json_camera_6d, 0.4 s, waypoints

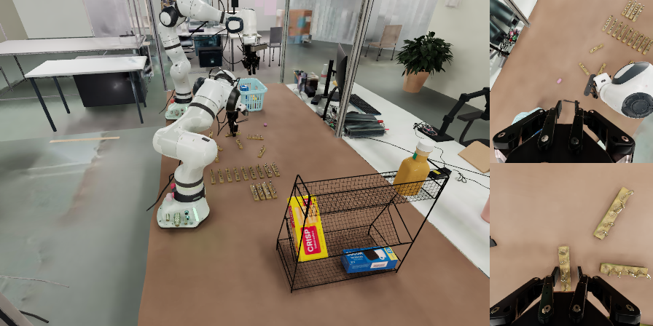R -80 -200 1788, 0 84 54, 36 51 -78, 46. L 45 -573 1678, 8 86 50, -75 38 -55, 34. Camera 865, 0 -82 -57
{"right": {"position": [-0.080, -0.200, 1.788], "rotation": [0.934, -0.193, 0.302, 0.358, 0.507, -0.784], "gripper": 0.046}, "left": {"position": [0.045, -0.573, 1.678], "rotation": [0.662, 0.328, -0.674, -0.745, 0.382, -0.547], "gripper": 0.034}}

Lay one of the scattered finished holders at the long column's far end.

{"right": {"position": [-0.078, -0.202, 1.797], "rotation": [0.924, -0.212, 0.319, 0.383, 0.517, -0.766], "gripper": 0.046}, "left": {"position": [0.045, -0.573, 1.678], "rotation": [0.663, 0.329, -0.673, -0.745, 0.382, -0.547], "gripper": 0.034}}
